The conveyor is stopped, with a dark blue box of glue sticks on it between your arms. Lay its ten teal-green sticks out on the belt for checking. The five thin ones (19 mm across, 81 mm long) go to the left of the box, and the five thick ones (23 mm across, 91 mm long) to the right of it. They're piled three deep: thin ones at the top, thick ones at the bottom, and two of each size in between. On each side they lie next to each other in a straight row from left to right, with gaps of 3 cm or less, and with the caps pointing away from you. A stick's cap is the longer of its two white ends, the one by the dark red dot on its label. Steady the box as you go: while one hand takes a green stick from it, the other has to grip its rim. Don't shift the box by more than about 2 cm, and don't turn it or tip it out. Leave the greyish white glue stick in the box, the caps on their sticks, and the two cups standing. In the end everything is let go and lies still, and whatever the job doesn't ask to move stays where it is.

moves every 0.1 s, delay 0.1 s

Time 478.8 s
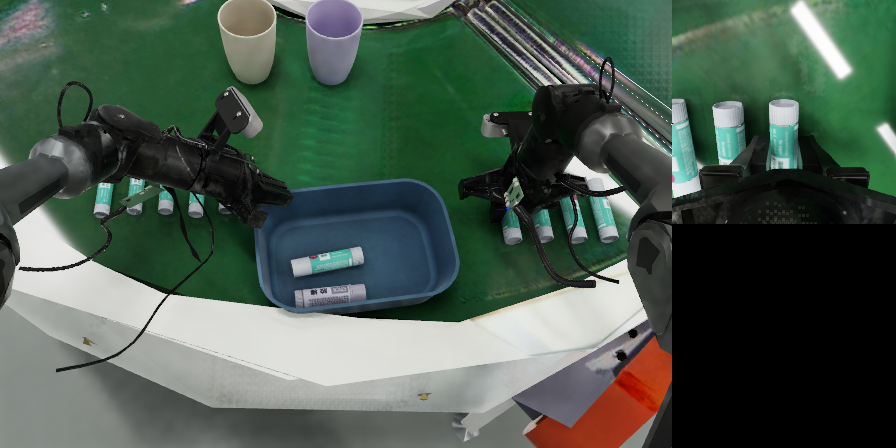C562 R564679350501600500400501495022 L488666349578561513460533586003

R499502499
hold
hold
hold
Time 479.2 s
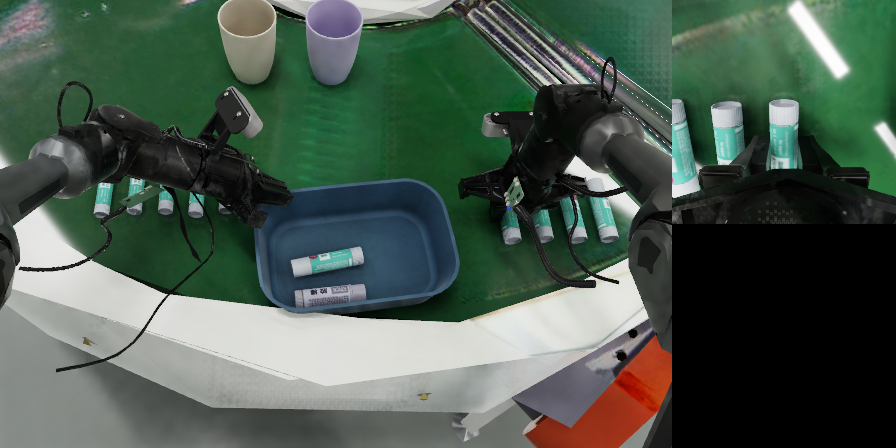C562 R563679350500600500400500495022 L488666349578561513460533586003

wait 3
R500500499500500500514
R500498499500500500508
R500498500
R500496502
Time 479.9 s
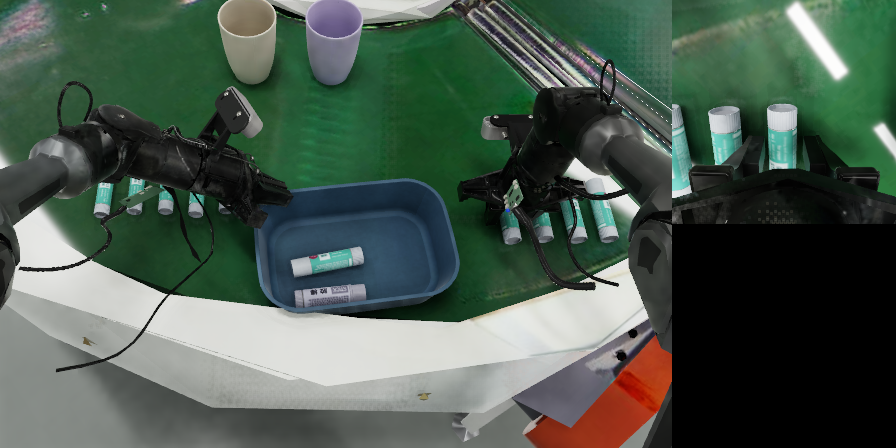C562 R563679350499600499400499496030 L488666349578561513460533586003

R501480502502500500500
R500465503503500500500
R489443503508490501500
R478426503513480502500
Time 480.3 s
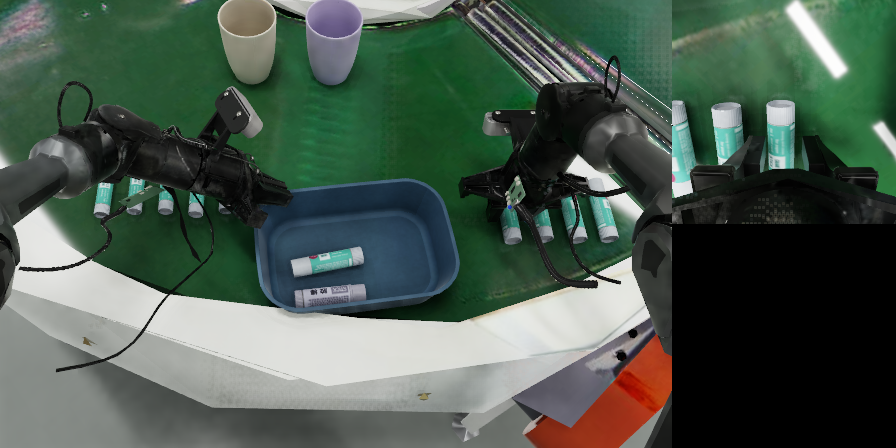C562 R563675350499600501400499495030 L488666349578561513460533586003

R459437499512465503500
R444455496509454503500
R437475492505447503500
R436485490504445503500
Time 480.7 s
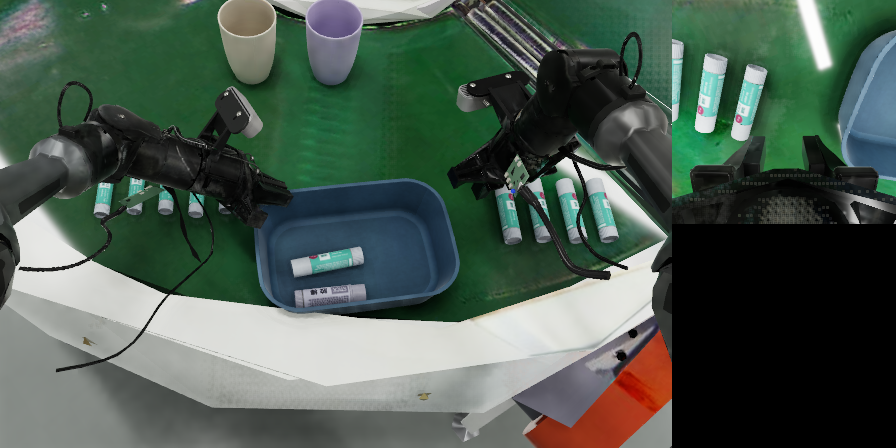C562 R551659349492599510410497458030 L488666349578561513460533586003

R436489488505445503500
R437490486506446504500
R437491482506446504500
R437492480506446505500
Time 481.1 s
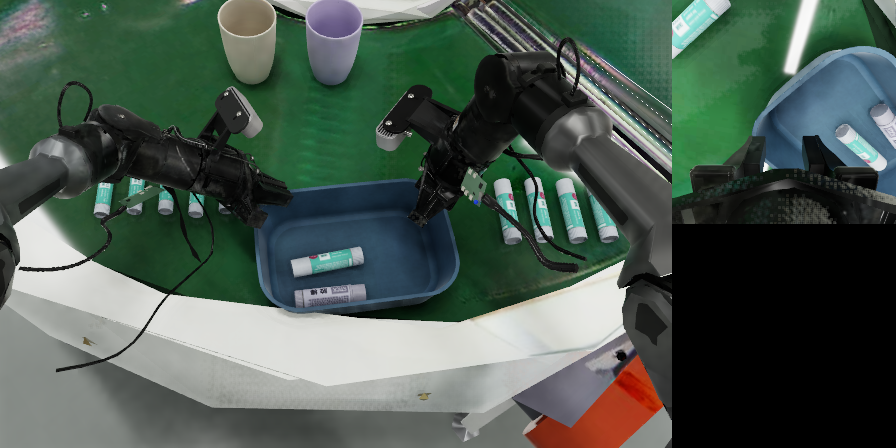C562 R531657344483598506452497412030 L488666349578561513460533586003

R441501478505448505500
R444510478504451506500
R460520484502466505500
R474527490500479504500
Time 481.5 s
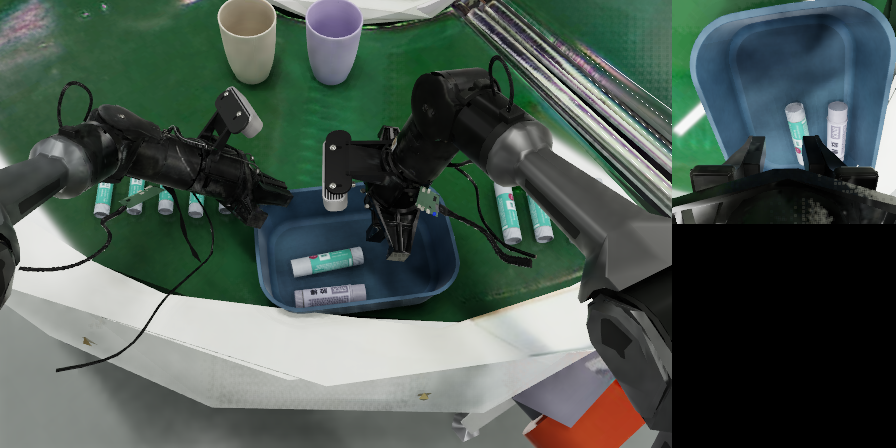C562 R512661335476597496513500401030 L488666349578561513460533586003

R487518496500491502500
R492507498500497502500
R493498499
R494496500
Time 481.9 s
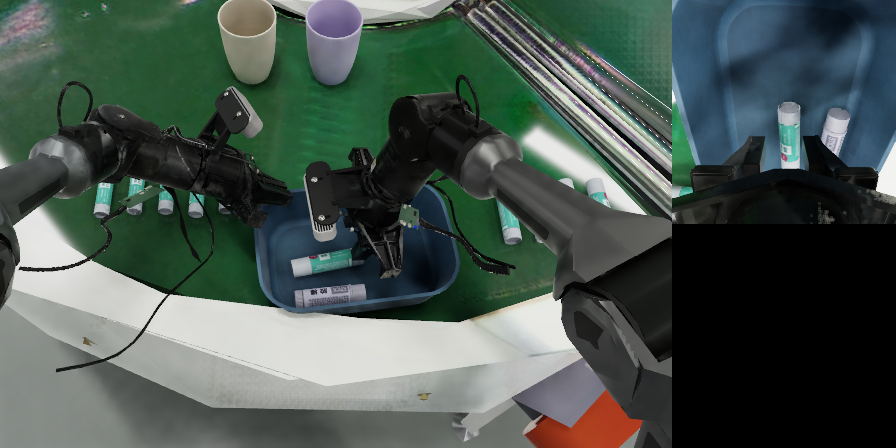C562 R510667335476597495520500402030 L488666349578561513460533586003

R494495499
R494495498
R494495498
R494495498
R494495498
R494495498
R494495498
R495496499
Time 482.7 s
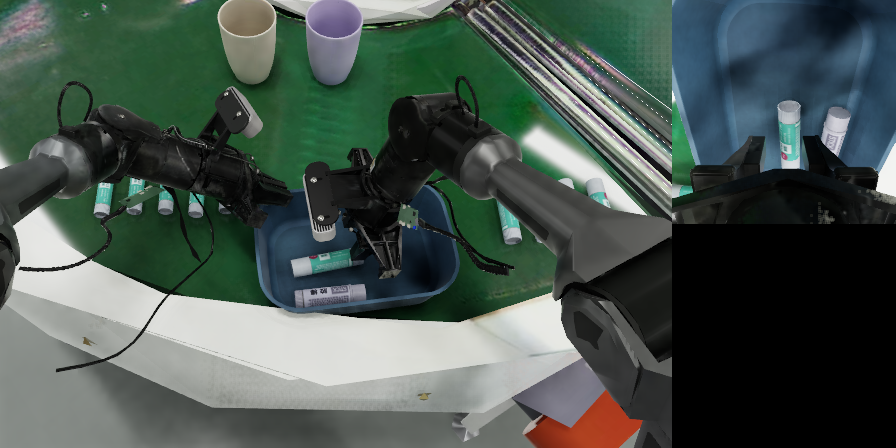C562 R509667334475597495520500402030 L488666349578561513460533586003

R497496501
R498496501
R499496501
R499496501
R499496501
R499496501
R499496501
R499497501
R499497501
R499497501
R499497501
R500497501
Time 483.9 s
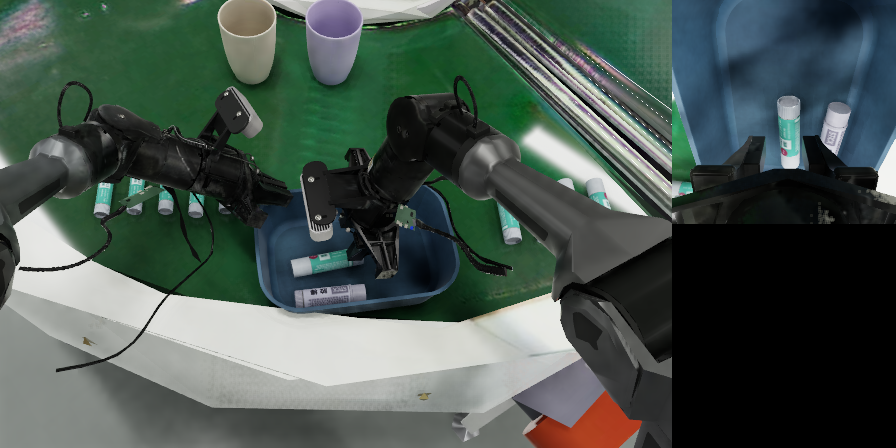C562 R509667334474597495520500402030 L488666349578561513460533586003

R500498500
hold
R494506496500498500505
R489512493500496500505
R489513493500496500500
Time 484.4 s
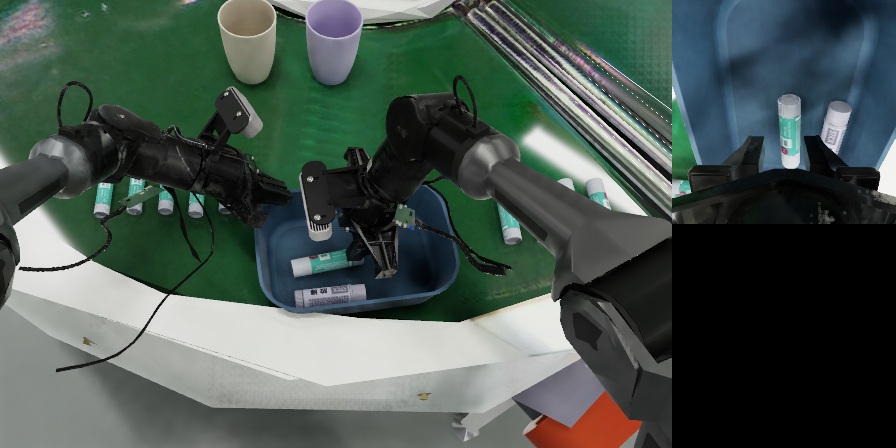C562 R508667334474596495521500402033 L488666349578561513460533586003

R493517495
R497520497
R500520498
R501518498
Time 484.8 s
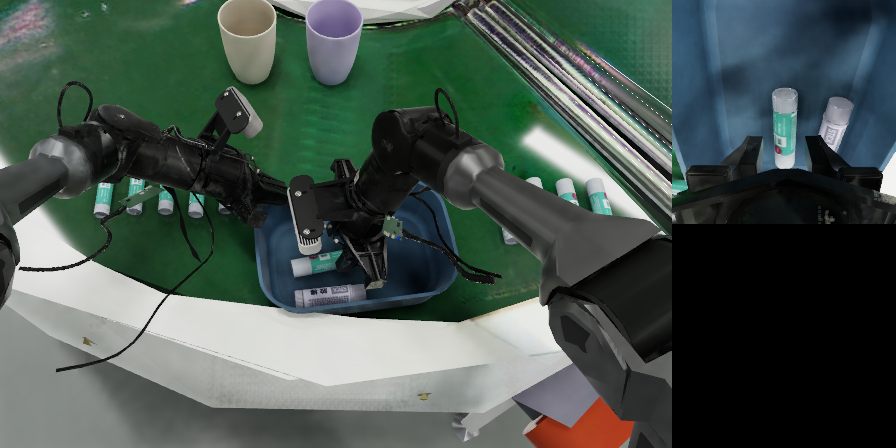C562 R505671332474596494524501403035 L488666349578561513460533586003

R501514498
R500513499
R501514499
R501515498
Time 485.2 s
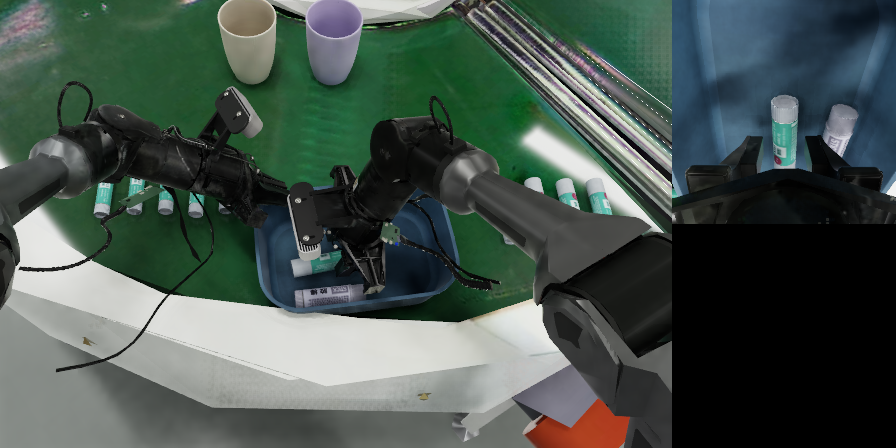C562 R505673332474596494524501403035 L488666349578561513460533586003

R501514498
R501511498
R501508498
R501506498
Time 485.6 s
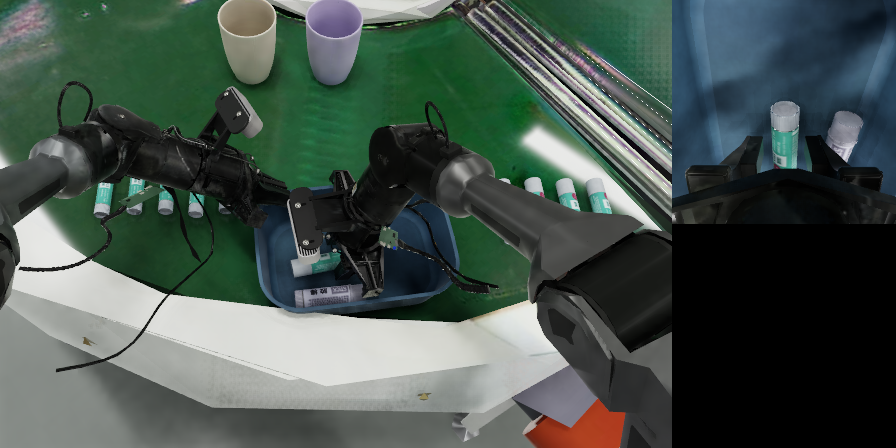C562 R505676332474596494524501403035 L488666349578561513460533586003

R501506498
R501506498
R502506497
R501506497
R501505498
R501504499
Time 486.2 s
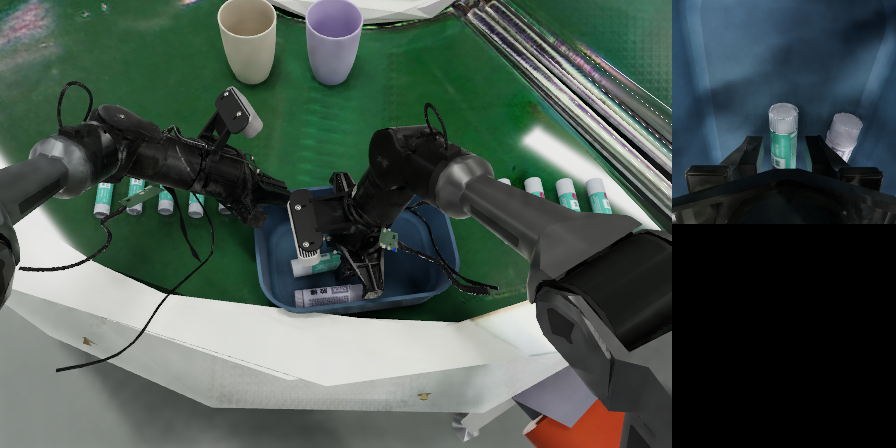C562 R505676332474596494524500403035 L488666349578561513460533586003

R501503499
R501503499
R501503499
R501503499
R501503499
R501503499
R501503499
R501502499
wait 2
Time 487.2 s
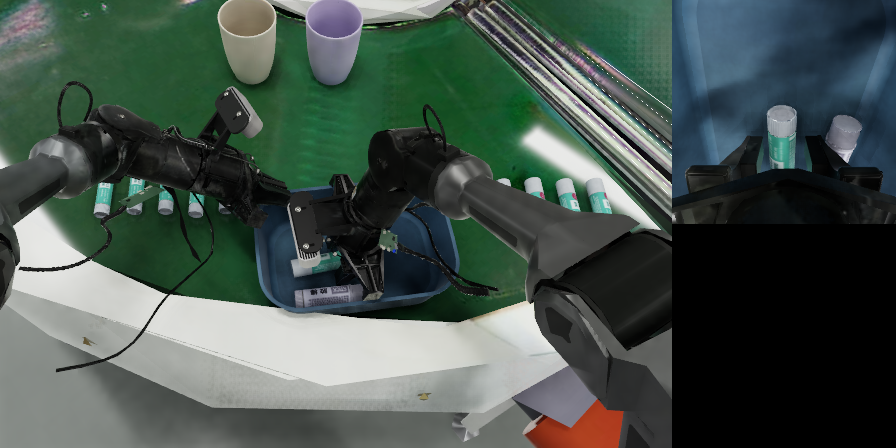C562 R505677332474596493524500403035 L488666349578561513460533586003

hold
R500500500500500500495
R500500500500500500495
R500500500500500499492
R500500500500500500492
R500500500500500500492
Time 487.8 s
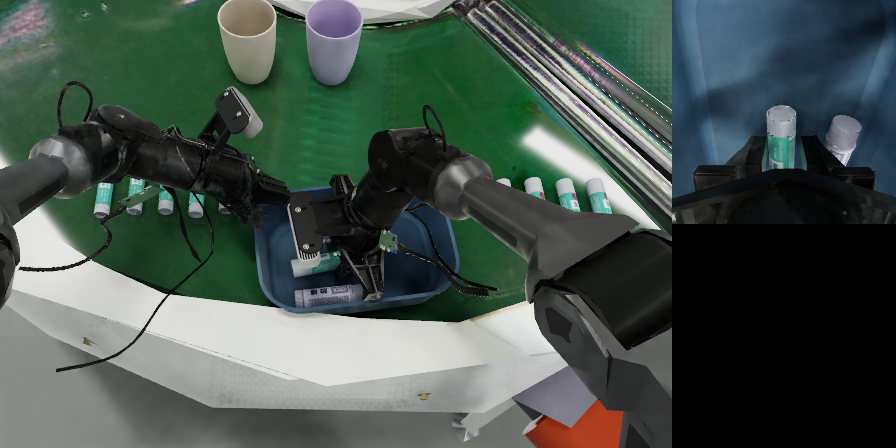C562 R505677331475596493524500403026 L488666349578561513460533586003

R500500501500500500492
R500500501500500500492
R501500501500500500495
R500500501500500500495
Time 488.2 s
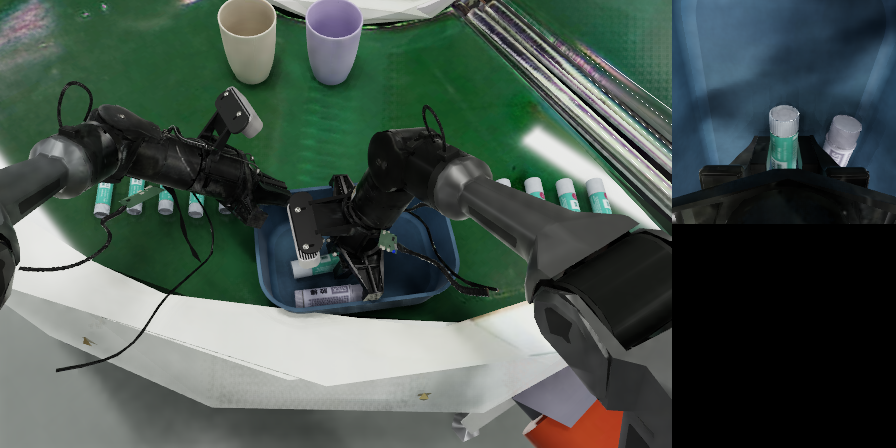C562 R505677331474596494524500403022 L488666349578561513460533586003

R500500501500500500506
hold
hold
hold
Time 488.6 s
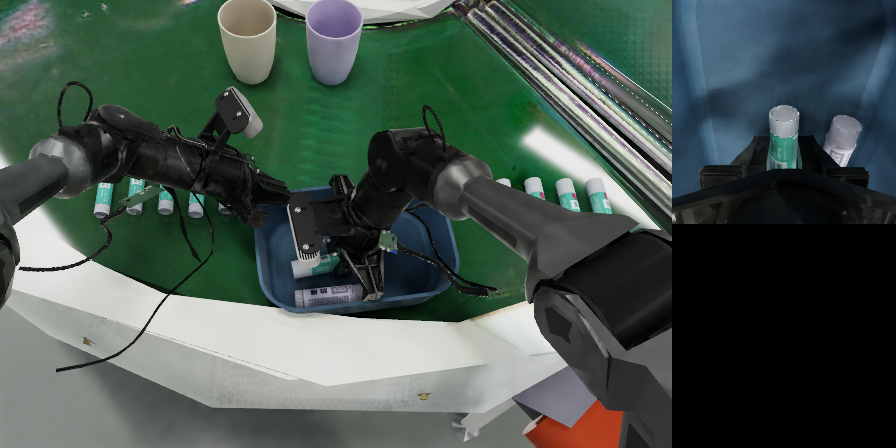C562 R505677331474596494524500403022 L488666349578561513460533586003

R500484502
R500468502
R505445503501506500500
R512426504502512501500
R529442513501529500500
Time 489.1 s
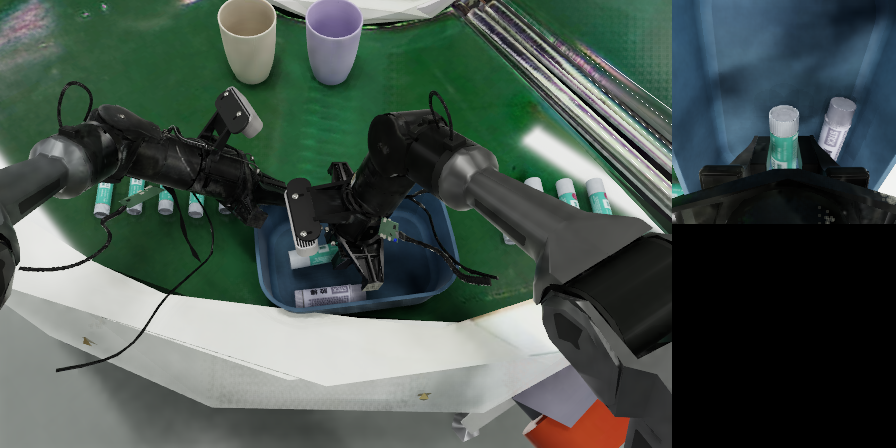C562 R505665333473596495521501402022 L488666349578561513460533586003

R543465520498543500500
R552488524495552500500
R555497523494556501500
R555499522496556503500
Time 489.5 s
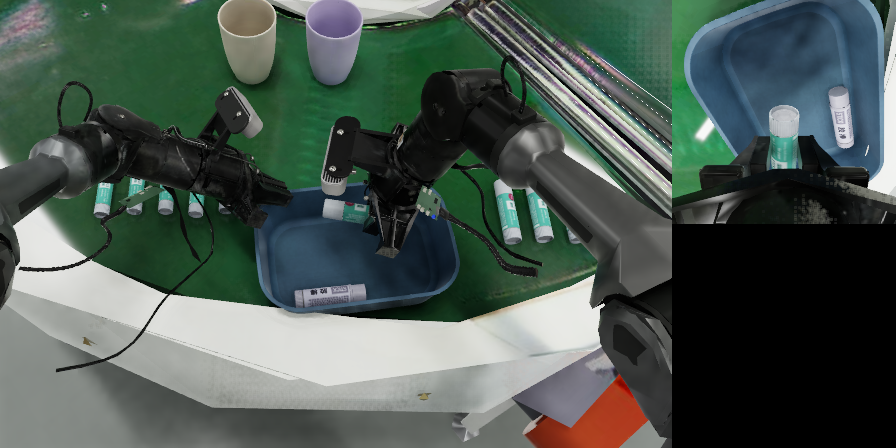C562 R519658339474597503470495405022 L488666349578561513460533586003

R555497522498557504500
R556497520498557504500
R557497518499557505500
R556503516499555505500
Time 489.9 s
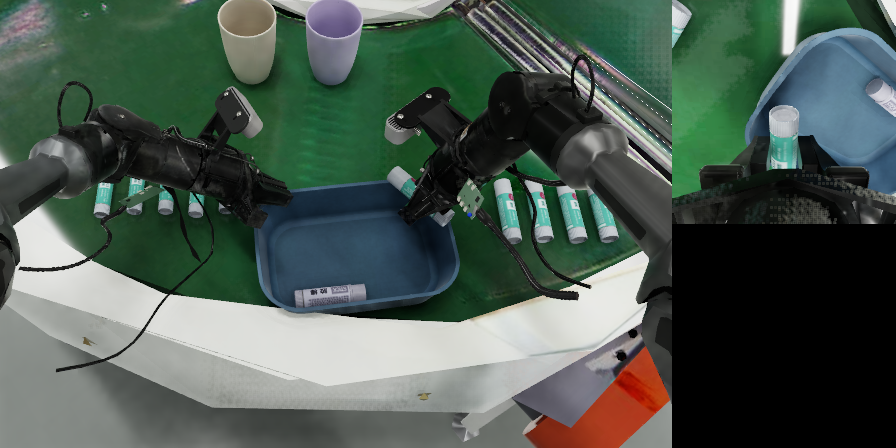C562 R534659344477596512424490436022 L488666349578561513460533586003

R554508514500553506500
R543523512502542505500
R534535510503531503500
R520537508504517501500
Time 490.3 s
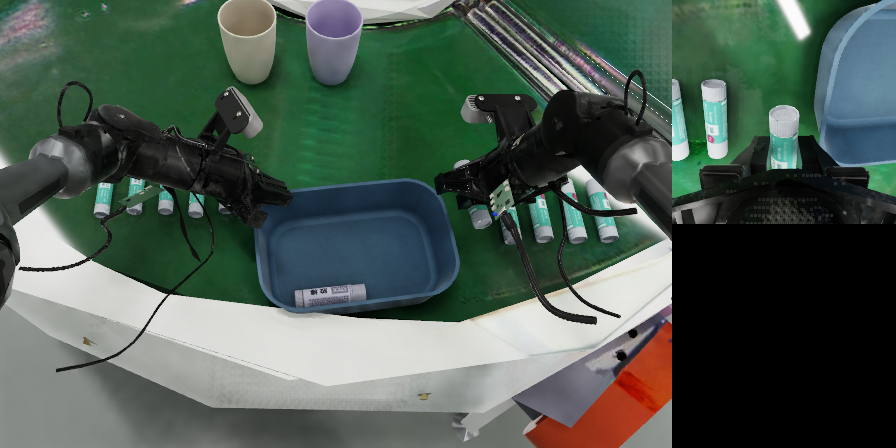C562 R549664347481596520402484485022 L488666349578561513460533586003

R512536507503509500500
R506527507503504500500
R504519507503502499500
R504513507503501499500
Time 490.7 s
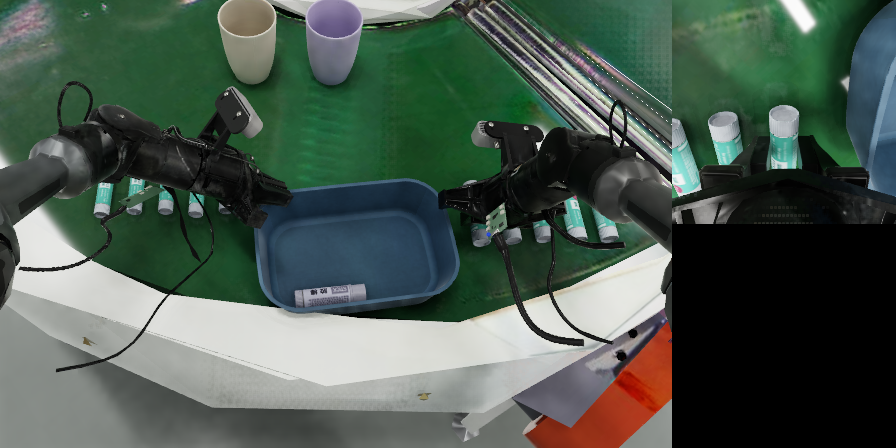C562 R552676347482596522402483496022 L488666349578561513460533586003

R504511507503501499500
R504507506503500499500
R504506503
R504506501
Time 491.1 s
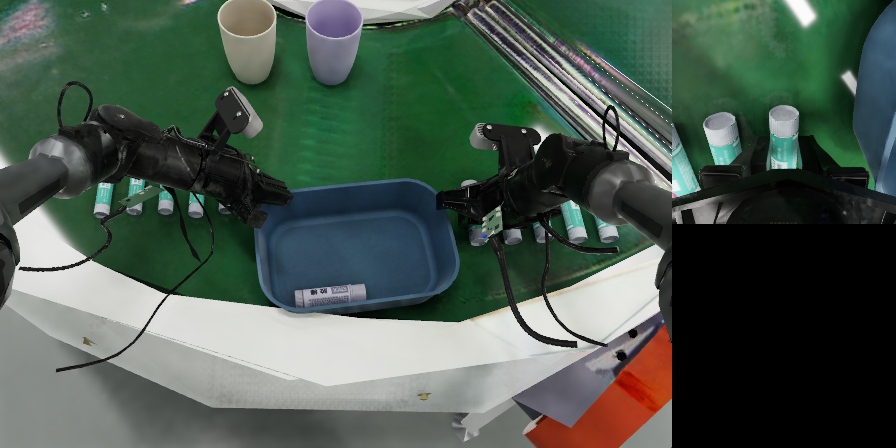C562 R552678348482595525402483496022 L488666349578561513460533586003

R505506501
R505506500
R505506500
R504505500
R504505500
R504505500
R504506500
R504506500
R504502500500501498514 L500500500500500500528
R504499500500501498509 L500500500500500500528
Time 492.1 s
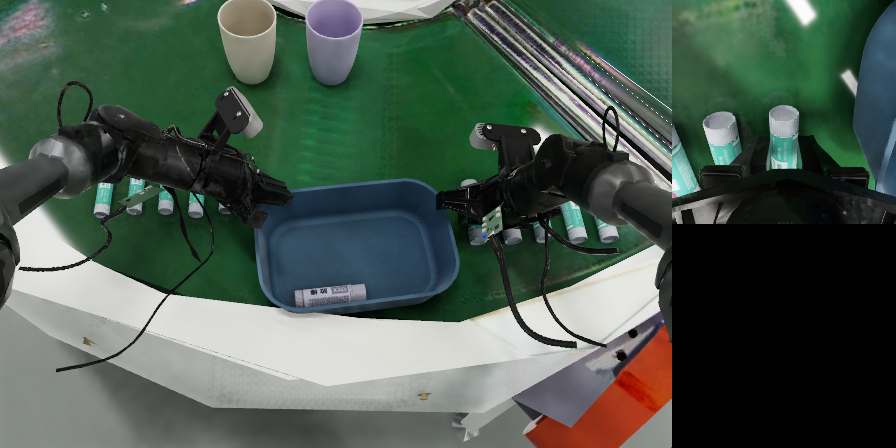C562 R552678348482595525402483495024 L488666349578561512460533586009

R504498501 L500500500500500500516
R503497502 L501498501
R504485502 L500487504
R505473502 L500476506501499499500
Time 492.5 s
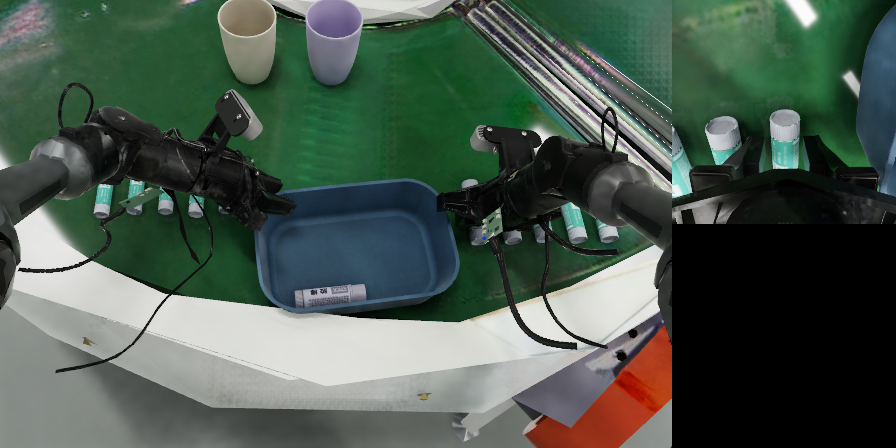C562 R552679348483595524402483497031 L488667348578562512460534585030

R504452508 L501458514
R504435514502499500500 L502442522503500497500
R503435521 L501438525503500497500
R503442523 L499442524503499498500
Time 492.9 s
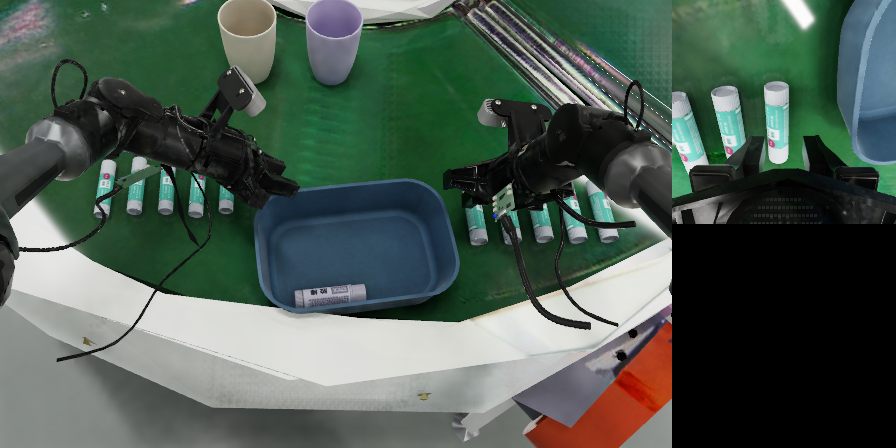C562 R552666350482595523402482496031 L490658352578562509462535585030

R503458521502501498500 L497455520503498499500
R504471519 L496465518502497500500
R505485512 L496479514502497499500
R504491507 L497486512502496499500
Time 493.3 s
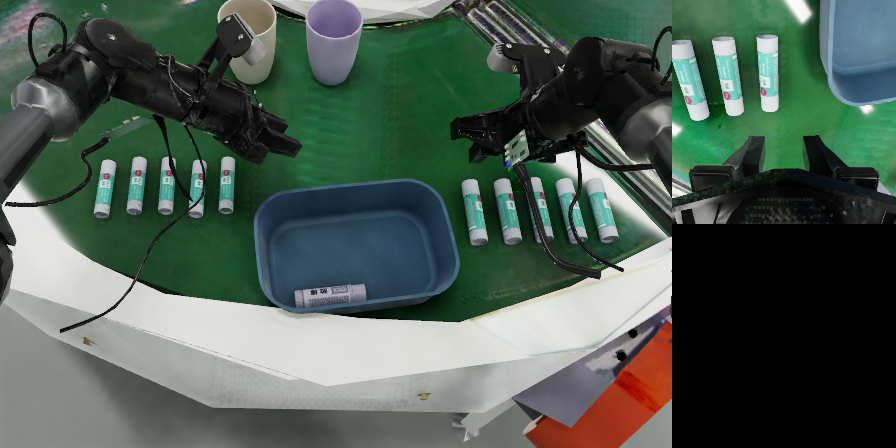C562 R552653357482595524402482495031 L490645356578562508463535586030

R504494504 L497490511503496498500
R504494503 L498490511504496498500
R504494504 L498490511504496498500
R504493504 L498489511504496498500
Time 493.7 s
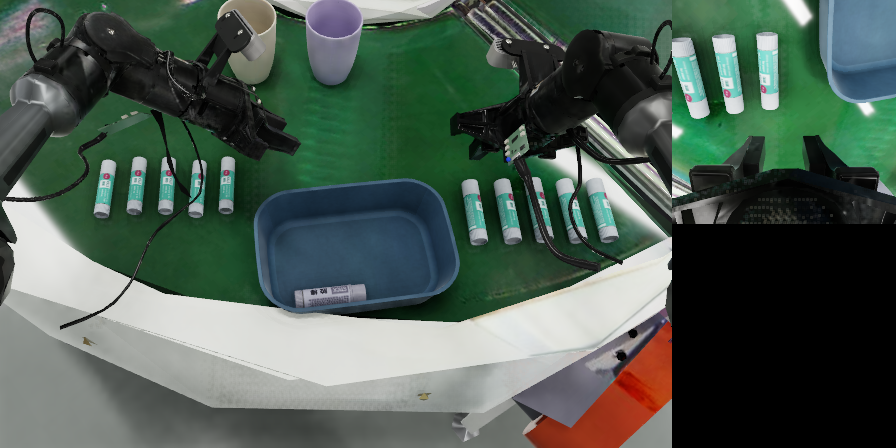C562 R552653357482596523402482495031 L489645356578563508463536585030

R504493504 L498490511504496498500
R504493503 L498490511504496498500
R504493503 L498490511504496498500
R504493504 L498489511504496498500
R504493503 L498489511504496498500
R504493503 L499490510504497498500
R504493504 L499490510504497498500
R504493504 L499490510504497498500
R504493503 L499491510504497498500
R504493504 L499491509503497498500
R504494503 L499491509503497498500
R504493503 L499491509503497498500
R504494503 L499492509503497498500
R504494503 L499492509503497498500
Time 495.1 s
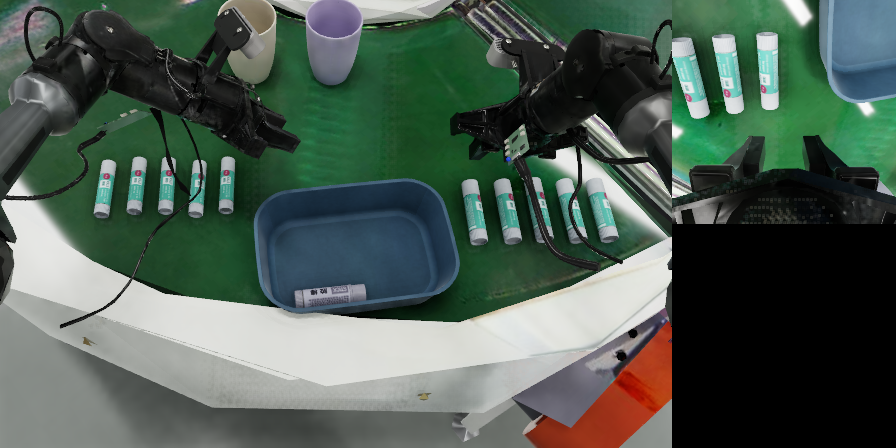C562 R552653357482596523402482495031 L489644356578562508462535586030

R504493504 L499493508503497498500
R504493504 L499494507503497498500
R504493503 L500494507503497498500
R504494503 L500494507502497498500
R504493504 L500494506502497498500
R504494503 L500494506502497498500
R504493503 L500494507502497498500
R504493503 L500494507502497498500
R504494503 L500494507503497498500
R504493504 L500494507502497498500
R504493504 L500494507502497498500
R504493503 L500494507502497498500
R504494503 L500494507503497498500
R504494504 L500494507503497498500
R504494503 L500495505502498499500
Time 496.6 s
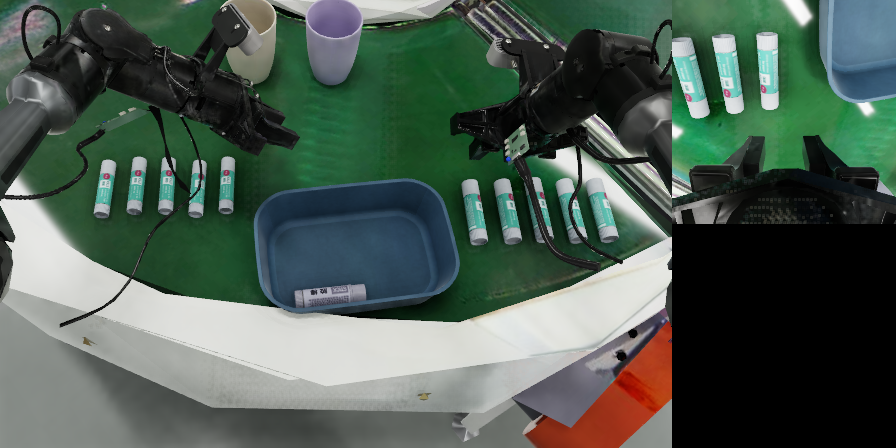C562 R552653357482596523402482495031 L489644357578562509462535586030

done
